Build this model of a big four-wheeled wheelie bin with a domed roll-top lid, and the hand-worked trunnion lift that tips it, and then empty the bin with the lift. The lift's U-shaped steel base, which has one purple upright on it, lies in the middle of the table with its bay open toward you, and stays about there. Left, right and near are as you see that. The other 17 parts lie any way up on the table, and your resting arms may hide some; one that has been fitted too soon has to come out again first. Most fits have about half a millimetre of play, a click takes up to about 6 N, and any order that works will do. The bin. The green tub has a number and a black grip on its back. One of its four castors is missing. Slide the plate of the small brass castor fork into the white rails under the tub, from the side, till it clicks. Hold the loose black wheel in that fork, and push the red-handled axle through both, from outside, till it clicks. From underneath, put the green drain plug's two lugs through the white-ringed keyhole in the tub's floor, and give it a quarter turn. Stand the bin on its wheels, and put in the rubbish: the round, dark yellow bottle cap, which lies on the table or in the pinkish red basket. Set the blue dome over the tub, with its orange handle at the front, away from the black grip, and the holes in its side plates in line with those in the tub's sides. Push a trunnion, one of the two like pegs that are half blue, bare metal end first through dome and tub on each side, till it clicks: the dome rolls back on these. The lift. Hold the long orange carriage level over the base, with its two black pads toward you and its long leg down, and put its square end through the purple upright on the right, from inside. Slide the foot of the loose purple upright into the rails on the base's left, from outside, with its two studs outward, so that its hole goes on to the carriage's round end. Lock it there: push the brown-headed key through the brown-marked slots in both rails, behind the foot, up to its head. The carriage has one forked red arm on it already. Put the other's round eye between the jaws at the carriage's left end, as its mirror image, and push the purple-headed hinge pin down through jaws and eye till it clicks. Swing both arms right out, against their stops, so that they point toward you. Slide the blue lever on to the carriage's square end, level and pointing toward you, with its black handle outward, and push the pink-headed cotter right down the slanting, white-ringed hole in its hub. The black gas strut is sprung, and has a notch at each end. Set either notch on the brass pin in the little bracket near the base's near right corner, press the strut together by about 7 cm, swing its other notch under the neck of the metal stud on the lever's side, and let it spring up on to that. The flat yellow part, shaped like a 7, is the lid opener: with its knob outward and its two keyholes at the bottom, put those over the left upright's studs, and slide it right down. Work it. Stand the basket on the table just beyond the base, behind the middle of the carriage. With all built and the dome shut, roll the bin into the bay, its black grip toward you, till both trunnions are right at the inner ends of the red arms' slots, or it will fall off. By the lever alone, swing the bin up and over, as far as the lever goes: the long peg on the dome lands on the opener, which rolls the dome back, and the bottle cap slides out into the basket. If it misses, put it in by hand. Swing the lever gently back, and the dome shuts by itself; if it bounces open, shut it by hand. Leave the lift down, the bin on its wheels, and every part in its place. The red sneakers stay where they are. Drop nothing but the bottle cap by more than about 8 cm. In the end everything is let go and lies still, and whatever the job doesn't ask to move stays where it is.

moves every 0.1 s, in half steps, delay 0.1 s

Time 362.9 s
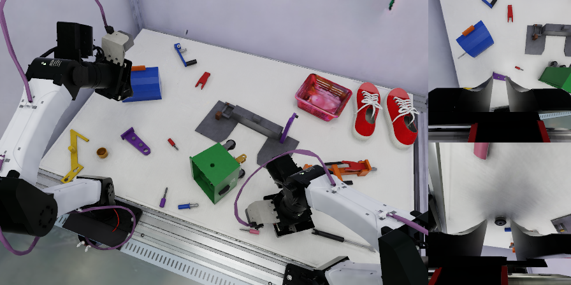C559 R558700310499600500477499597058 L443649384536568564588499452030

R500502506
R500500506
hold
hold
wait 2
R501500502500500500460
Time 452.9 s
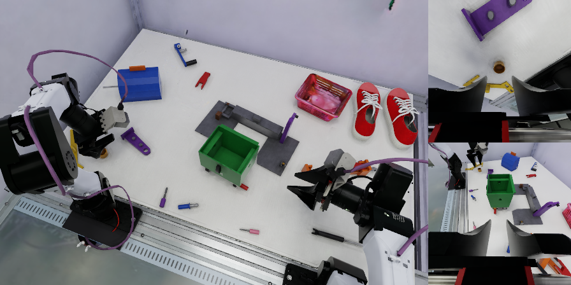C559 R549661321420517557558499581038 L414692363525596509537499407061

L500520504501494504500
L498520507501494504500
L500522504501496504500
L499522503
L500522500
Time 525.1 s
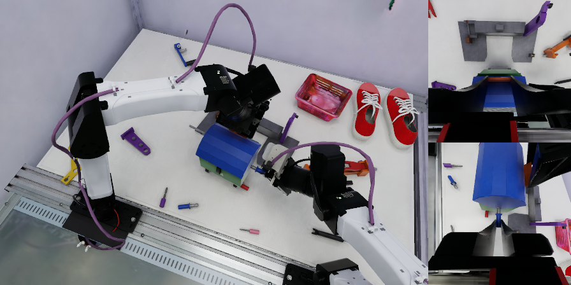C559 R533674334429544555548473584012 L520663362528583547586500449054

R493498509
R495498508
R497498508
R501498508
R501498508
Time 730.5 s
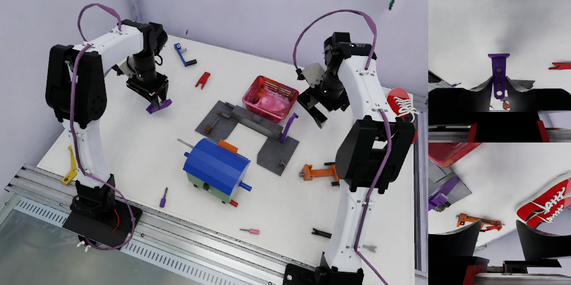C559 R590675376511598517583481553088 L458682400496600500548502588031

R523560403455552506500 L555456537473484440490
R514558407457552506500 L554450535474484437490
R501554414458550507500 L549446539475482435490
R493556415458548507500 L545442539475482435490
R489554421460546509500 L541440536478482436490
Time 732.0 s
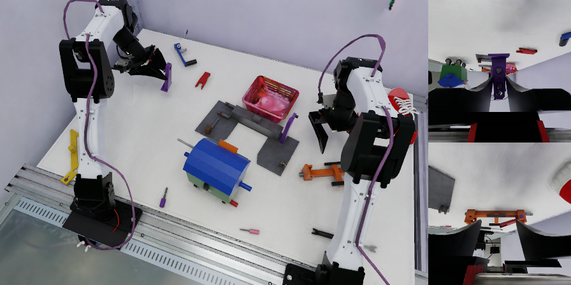C559 R594687359505599484599497512088 L463675421551585486526501597031

R490520457478512504500 L522454507495494470490
R490516461480510503500 L523456504496494472490
R490514461480508503500 L523458500497494475490
R491514465482508505500 L523458500498496477490
R491514465482508505500 L523460500498496477490
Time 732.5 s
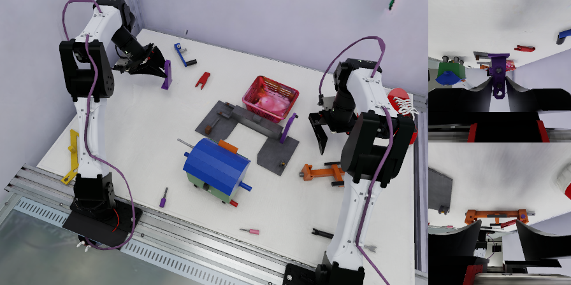C559 R594688358505598483599497510088 L463674422554583486525501597031

R491514465481508505500 L523460498496496478490
R491512465482508505500 L523460498497496480490
R493512464482508503500 L521462499497496480490
R493512464482506503500 L522462500499496479490
R493514464482506503500 L522462500499496479490
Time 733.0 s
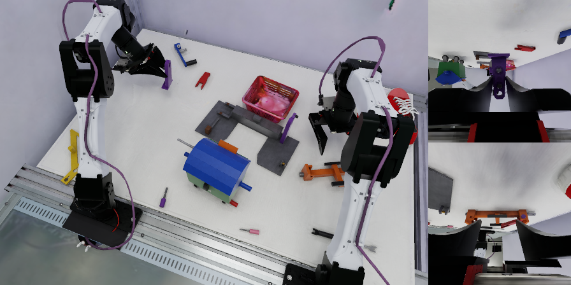C559 R594688358504598483599498510088 L463674422555582485525501597031

R493512464482506503500 L522462500499496479490
R493514464482506505500 L522462500499496479490
R491514465482506505500 L522462500499496479490
R493512464482506505500 L520464501499496481490
R494512466482506503500 L517468500498498484490
R494512466482506503500 L513474501499498487490
R494512466482506503500 L511480500498498490490
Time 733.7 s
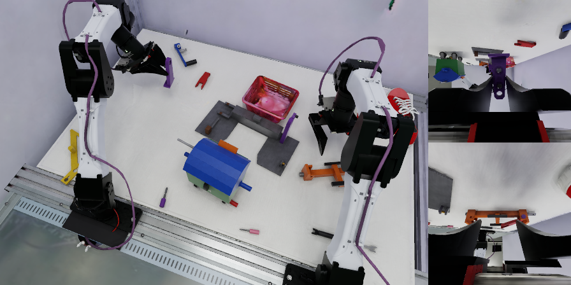C559 R594688358504598482599498510088 L465671422559580486524500597031

R494512466482506505500 L510488498498498490490
R492512467482506505500 L508490499499498492490
R492512469484506504500 L509490501499498492490
R493512471484506504500 L508490499499498492490
R493512471486506503500 L508490499499498492490
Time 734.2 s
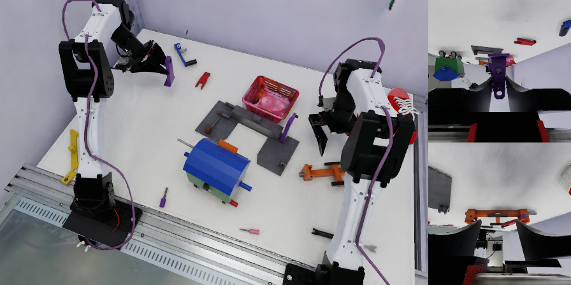C559 R593688357504598481600498510088 L465670422559579486524500597031

R494510472486506503500 L508490499499498492490
R495510474486506503500 L508490499499498492490
R495508476488506502500 L508490499499498492490
R495508476488506502500 L506492500500498494490
R493508477488506502500 L506494500
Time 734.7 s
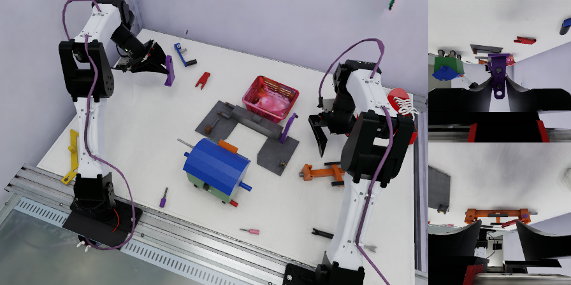C559 R593689356504598480600498509088 L465670422561578486524499597031

R493508477488504502500 L502496499
R493508477488504502500 L503496501
R495508476488504502500 L501496502
R495508476488504502500 L501496502
R493508477488504502500 L501496502
R495512476488504502493 L501496502
R497514475488502502493 L501496502
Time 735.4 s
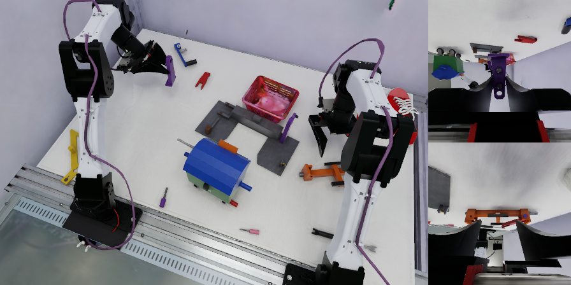C559 R593689356504598480600498509087 L466670422562577485523500597031

R496518474488502502494 L501496502
R496522474490502502500 L501496502
R498526477493502503500 L501496502
R499526481494502502500 L501496502
R501524485 L501494502
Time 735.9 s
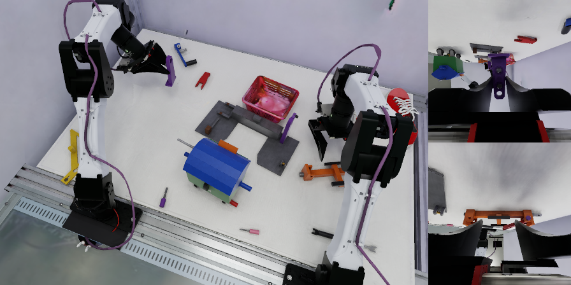C559 R593692353503597476600499509081 L466670422562577485523500597031

R501522485 L500494500
R499516485 L500494500
R499512487 L500494500
R500510489 L500494500
R499510487 L501494502
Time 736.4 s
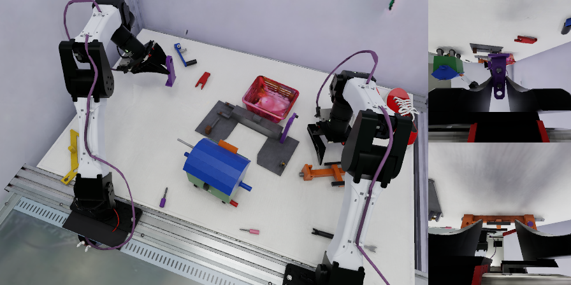C559 R593696353503597476600499509081 L466670422562577485523500597031

R501510485 L501494502
R499506485 L501492502
R499504485 L501492502
R499500487 L501492502
R500496489 L501492502
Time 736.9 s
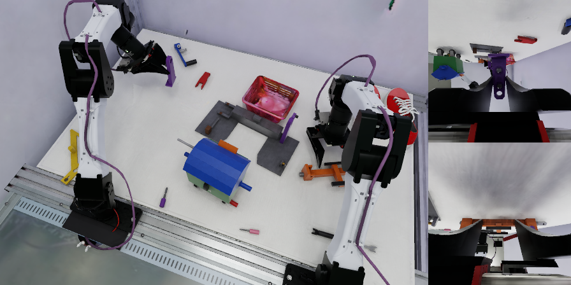C559 R593699352503597475600500509081 L466670422562577485523500597031

R500494489 L501492502
R500492489 L501492502
R499492487 L501492502
R498490488 L501492502
R499490487 L500492500
R499490485 L500492500
R498490488 L501494502
R499490487 L500494500
R498490488 L500494500
R498490488 L501494502
R498490488 L500494500
R499490487 L500494500
R498490488 L500494500
R498490488 L500494500
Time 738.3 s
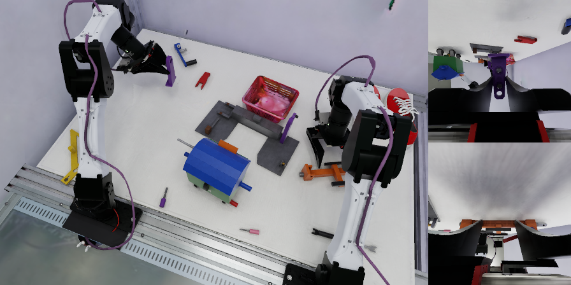C559 R593700352503597476600499508081 L466670422562577485523500597031

R498490490 L500494500
R498490490 L500494500
R498490490 L500494500
R498490490 L500494500
R498490490 L500494500
R499488492 L500494500
R499488492 L500494500
R500488494 L500494500
R500488494 L500494500
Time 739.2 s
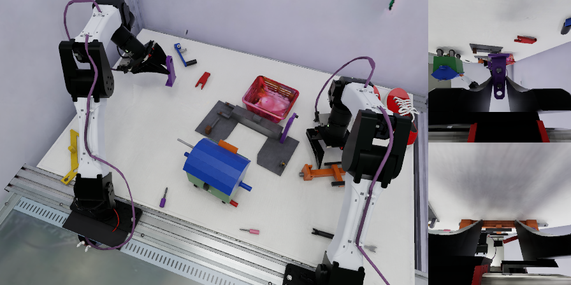C559 R593700351502597475600500508081 L466670422562577486523499597031

R500488496 L502494499
R500488496 L500494500
R500488496 L500496500
R499488496
R499488496
R499488496
R499488496502500499460
R499488496502500499460
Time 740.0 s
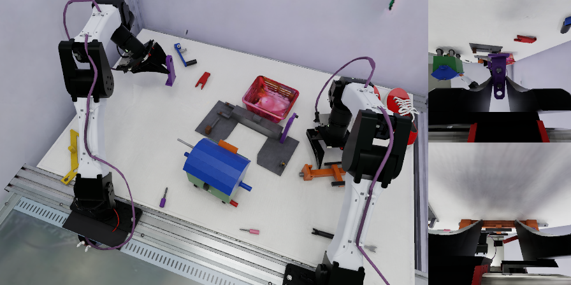C559 R593700351502597475600500508070 L466669422562577486523499597031

R499488496502500499460
R499490498500500500460
R499490498500500500460
R499490498500500500460
R499490498
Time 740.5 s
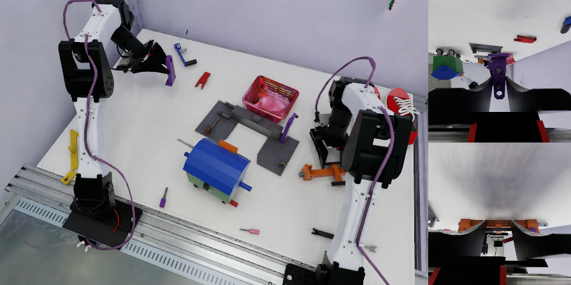C559 R593700351502597475600500508059 L466669422562577486523499597031

R499490498
R499490498
R499490498
R499490498
R499490498
R499490498
R499492496
R500494496
R500496496
R500498496
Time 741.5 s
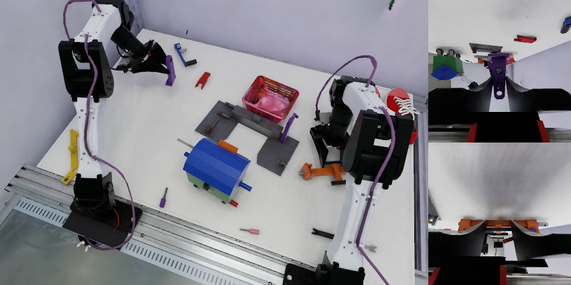C559 R593699351502597476600500508059 L466669422562577486523499597031

R500498496
R500498496
R500498496
R500498496
R500498496
R500498496
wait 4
R500482500
R500464500
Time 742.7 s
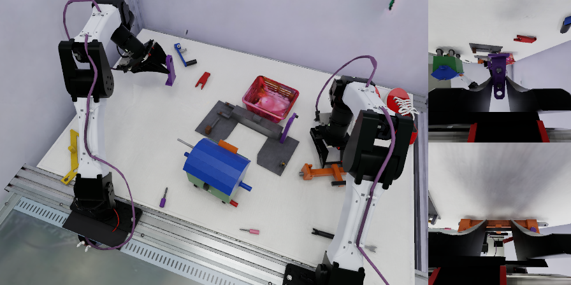C559 R593698351501597475600501508059 L466669422562577486523499597031

R498432501504500494490
R497404503510498488490
R492374497516498481490
R491356493520498473490
R484350485522498468490
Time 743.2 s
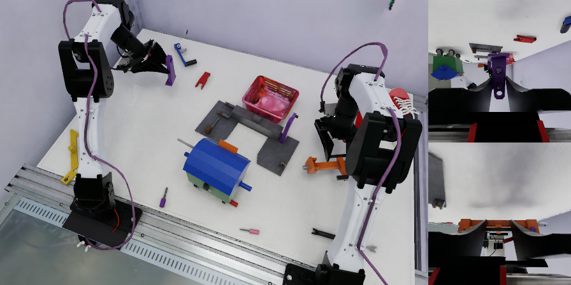C559 R593682351506598483600496508059 L466669422562577486523499597031

R481352477523498465490
R482368475524500463490
R485380478526504462490
R482420513532506460490
R476456550536508461490
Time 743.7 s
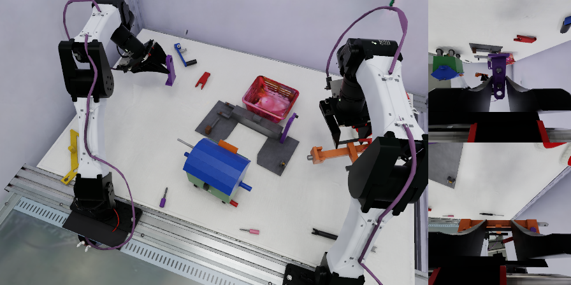C559 R587655346523597500597477508059 L466669422562577486523499597031

R468484579543510460490
R462496598548510463490
R458494608557512463490
R453490608562514466490
R450484605564516471490
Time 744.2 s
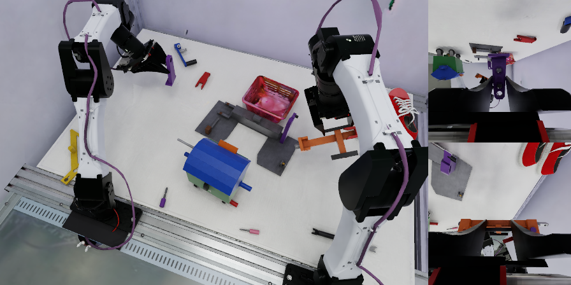C559 R577651355539590520592460501059 L466669422562577486523499597031

R444480600567518474490
R441470597571518479490
R437464593572518481490
R456470575559516486490
R452462572560518490490
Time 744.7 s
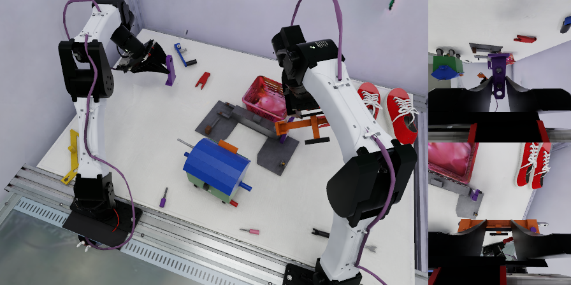C559 R564649366547577542588454486059 L466669422562577486523499597031

R447460569564518493490
R458464559555516492490
R443458558559514497490
R437454558564516499490
R452458553556516500490
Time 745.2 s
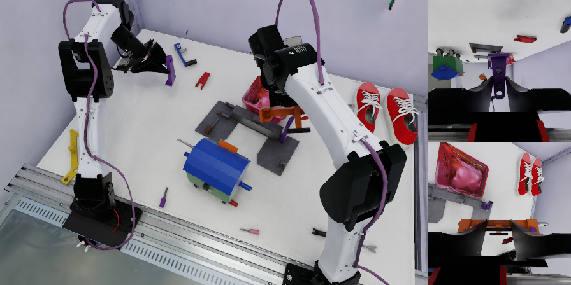C559 R556646371550568554586457474059 L466669422562577486523499597031

R439452549561514503490
R432446547564516506490
R448452543557516504490
R436444539561516509490
R433440536564516512490
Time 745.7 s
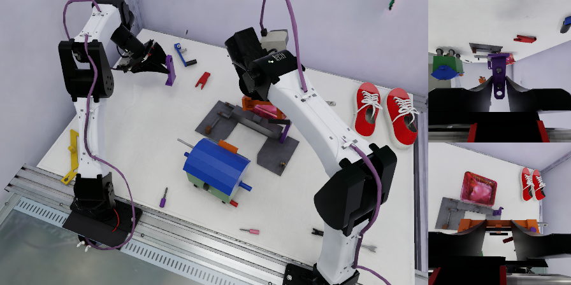C559 R544641375550555567587467463059 L466669422562577486523499597031

R448446533557516510490
R435442527561516515490
R429438523565516518490
R446444522558516517490
R440460529556516519490
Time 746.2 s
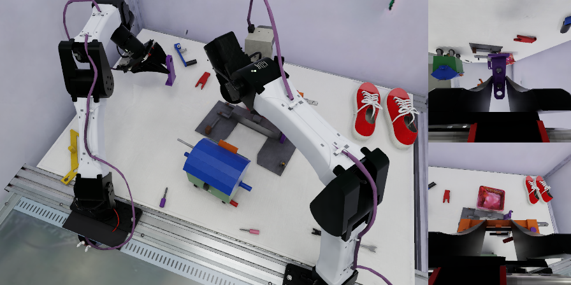C559 R532636376548542577587481455059 L466669422562577486523499597031

R440476538555516520490
R450506553548518518490
R456536564539514513490
R464562574529512508490
R473562564523512504490
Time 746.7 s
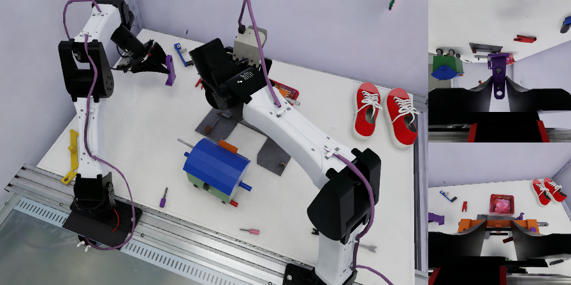C559 R526635380548533582587495451059 L466669422562577486523499597031

R480570565519512504490
R486570563519510504490
R490576568519510504490
R492564559518510502490
R492574557515508501490
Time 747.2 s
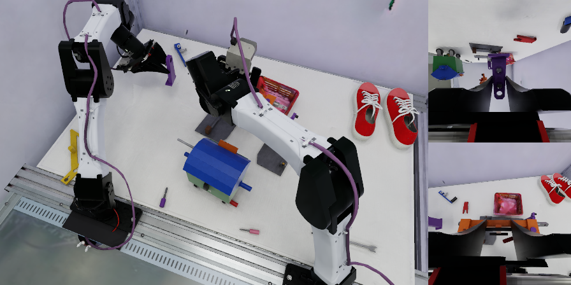C559 R523649388549532581586497449059 L466669422562577486523499597031

R491576555515506501490
R492570552516506503490
R496576553516506503490
R497572548514506503490
R496564544514504503490
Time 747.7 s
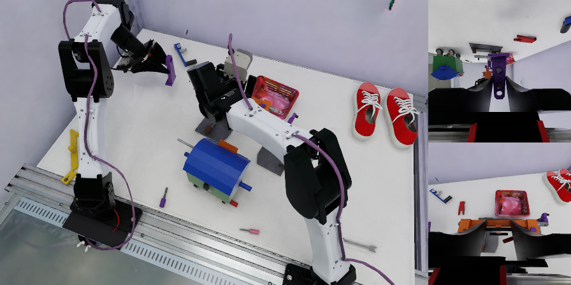C559 R523661394550530581586497448059 L466669422562577486523499597031

R499556537514504503490
R502550529514502503490
R505544524514502503490
R502536523512502504490
R501524521514502503490
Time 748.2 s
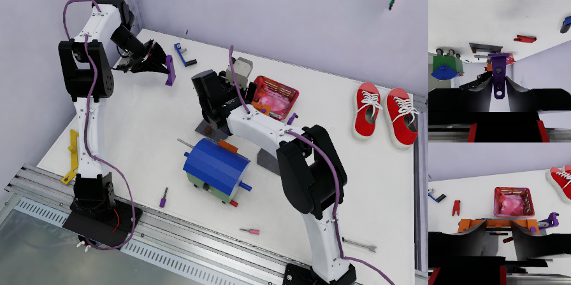C559 R525668395551530581585497448059 L466669422562577486523499597031

R502518516512502504490
R506518511512502504490
R506512511512502504490
R504502511515502505490
R503492514515502507490
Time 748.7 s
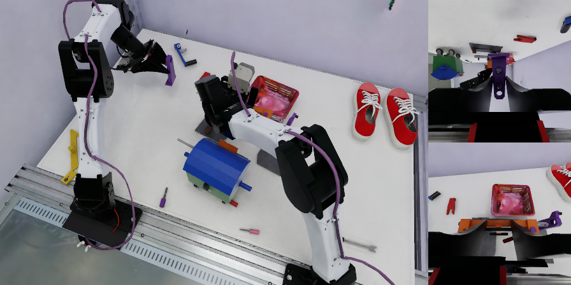C559 R527672395551531580585495448059 L466669422562577486523499597031

R499486515517502506490
R499482515517502506490
R497478516517502506490
R497478516518502508490
R497476516518504508490
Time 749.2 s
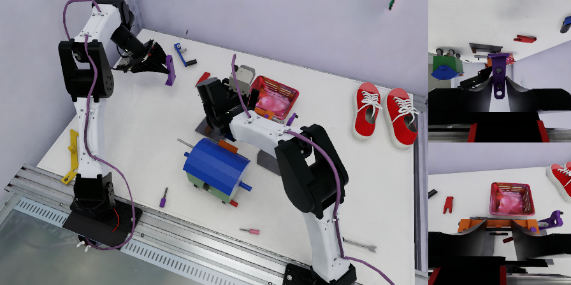C559 R527674395551531581585494448059 L466669422562577486523499597031

R497476516518504508490
R497476516518504508490
R497476514518504508490
R497476516518504508490
R497476516518504508490
R495476515518504508490
R497476514518504508490
R497476514518504508490
R497476516518504508490
R497476514518504508490
R497476516518504508490
R497476514518504508490
R497476514518504508490
R495476515518504508490
R497476516518504508490
R497476516518504508490
R497476514518504508490
R497476514518504508490
R497476514518504508490
R497476516518504508490
R497476516518504508490
R497476514517504506490
R497478514515504507490
R497478514515504507490
R497478514515504507490
R497478514515504507490
R499478513515504507490
R499478513515504507490
R498480511515504505490
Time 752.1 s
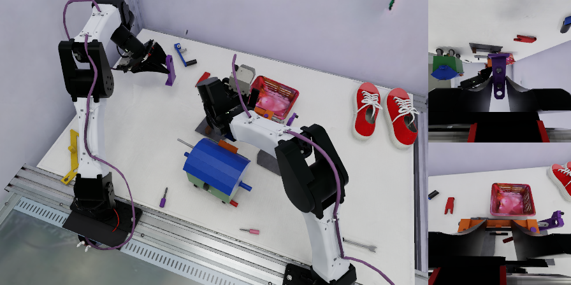C559 R527673395550530581586496448059 L466669422562577486523499597031

R498480511515504505490
R498480511515504505490
R500482511513504506490
R499482509512504504490
R499484509512504504490
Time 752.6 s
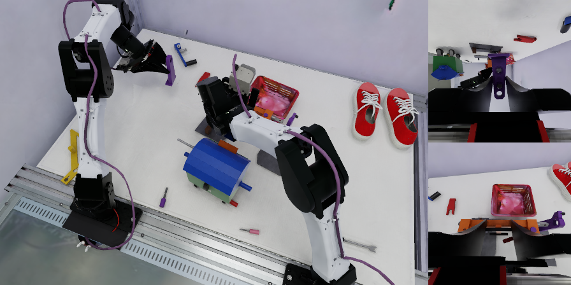C559 R527673395550530581586497448059 L466669422562577486523499597031

R499484509512504504490
R499482509512504504490
R499484509512504504490
R499482509512504504490
R499482509512504504490
R499482509512504504490
R499482509512504504490
R499484509512504504490
R501484508512504504490
R502486506510504503490
R503490503507504502490
R505492502506504500490
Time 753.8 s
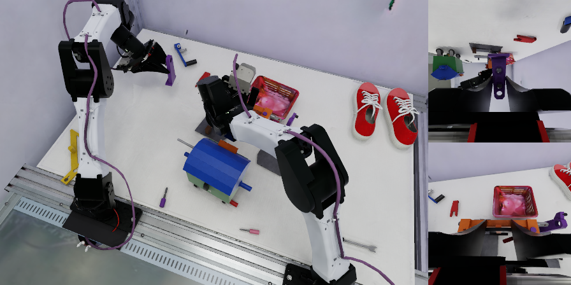C559 R526672396550528582586500448059 L466669422562577486523499597031

R505492502506504500490
R505492502504504500490
R504492500504504500490
R505492502504504500490
R505492502504504500490
R505492502504504500490
R505492502504504500490
R504492500504504500490
R504492500
R504492500
R505492502
R506492500504504500490
R508490499504504500490
R512488498506504500490
R514486497506504498490
R518486495506504498490
R516484498504504499490
R516486498
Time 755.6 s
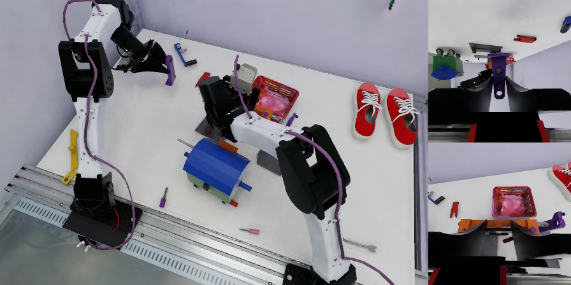C559 R528671396551526582585501447059 L466669422562577486523499597031

R510490498
R505496496
R503498497
hold
hold
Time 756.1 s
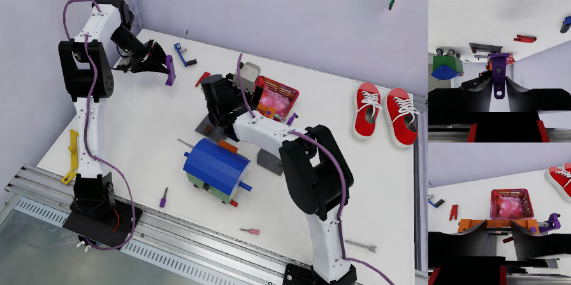C559 R529669396552526582584502446059 L466669422562577486523499597031

hold
R499500498
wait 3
R500500500
R502500499
R503500497
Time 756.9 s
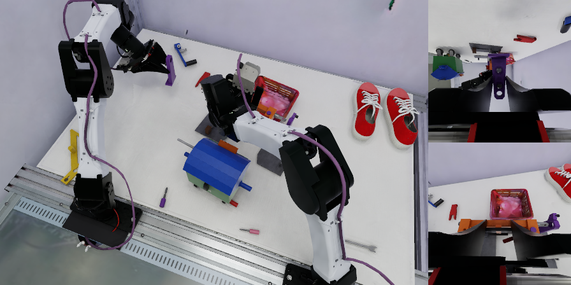C559 R529669396552526582584501446059 L466669422562577486523499597031

R505500496
R507500495
R507498497
R507500497
R507500497
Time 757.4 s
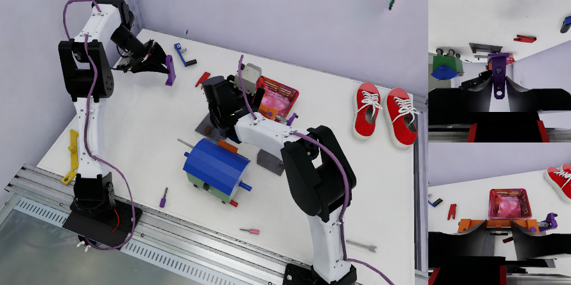C559 R530669395552526581584501446059 L466669422562577486523499597031

R507502497499500498490
R507502497
R507502497
R507502497
R507500497
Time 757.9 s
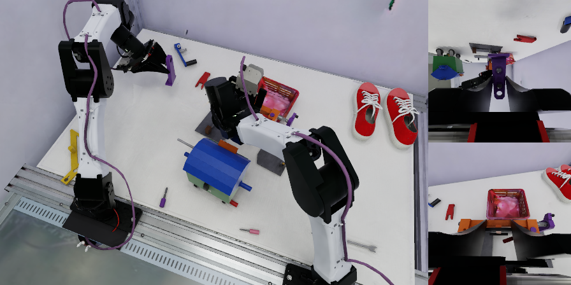C559 R532669394552525581584500446059 L466669422562577486523499597031

R506500498
R506500498
R506502498
R506502498
R506504498
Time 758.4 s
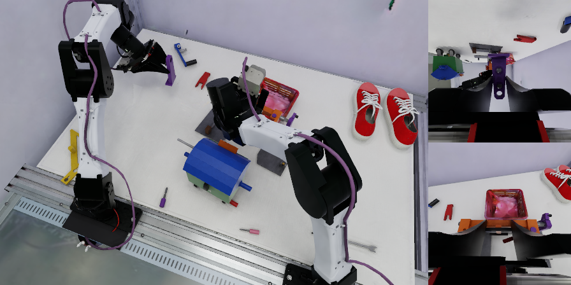C559 R533669393553525581584500446059 L466669422562577486523499597031

R504502499
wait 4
R498504501
hold
hold
hold
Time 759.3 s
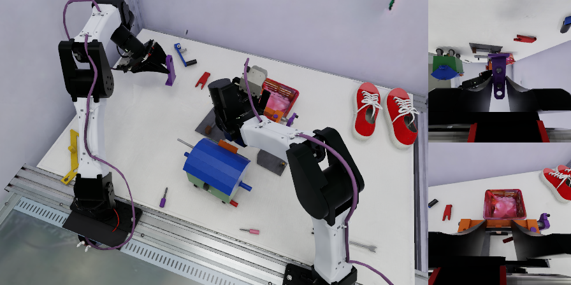C559 R534669393553525581584500445059 L466669422562577486523499597031

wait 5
R504502499
R509502495
R512502493
R511498494
R509498496
R507500495
R509502495
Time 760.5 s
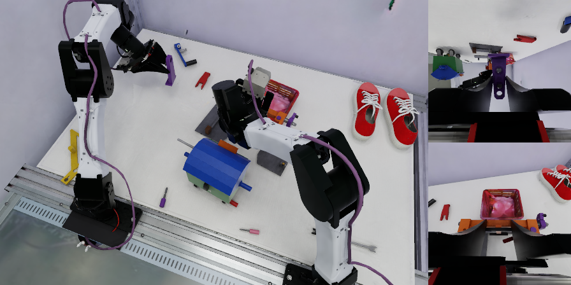C559 R536669391553525581584500446059 L466669422562577486523499597031

R509502495
R509502495
R509502495
R506502498
hold
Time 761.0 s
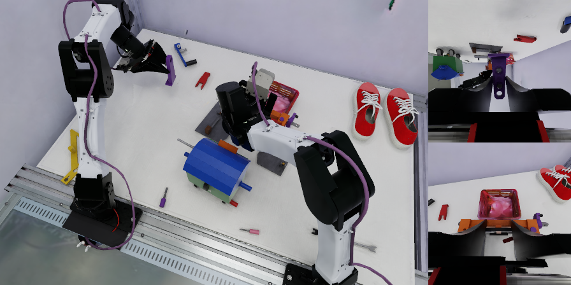C559 R538669390553525581584500446059 L466669422562577486523499597031

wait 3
L515508499498504501490
L532514499497510499490
L556528496499516498490
L577548494497522499490
L569558489492520501490
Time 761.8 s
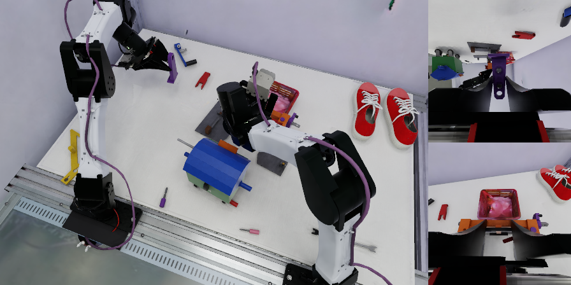C559 R539669390552525581584500446059 L470668422562577485527496596031

L572566492494520500490
L567564492496520500490
L571562490497520499490
L577566488499522498490
L585572481497524499490
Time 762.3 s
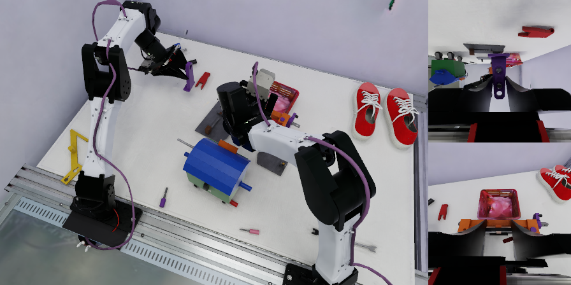C559 R539669390552525581584500446059 L484676419559577476539499592031

L569562484499520498490
L561558485499518498490
L549552488499516498490
L543548490501514497490
L539544490499512498490
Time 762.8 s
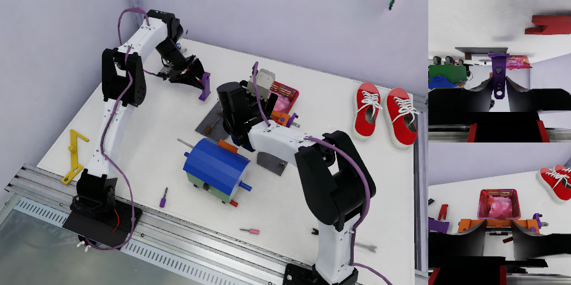C559 R539669390552525581584500446059 L495683416556577470548499588031

L536542482497510499490
L534538483499510498490
L527536487499506498490
L523536487
L521530488
